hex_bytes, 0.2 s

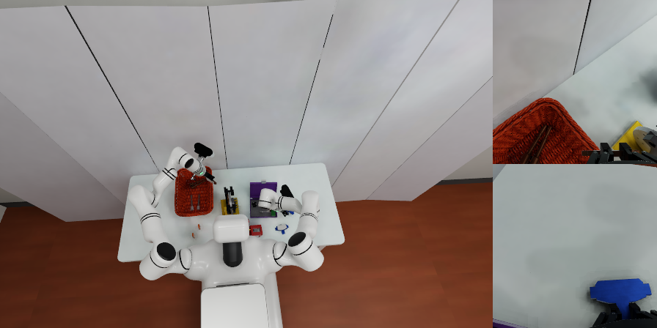R 222 1404 513, 41 89 18, 40 0 -92, 16. L -186 1204 617, 20 95 23, 83 -4 -55, 16. Camera 1420, 0 87 50, 100 0 0

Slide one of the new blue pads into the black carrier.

800800800800800800FFF7465AF93D92181D523FFF
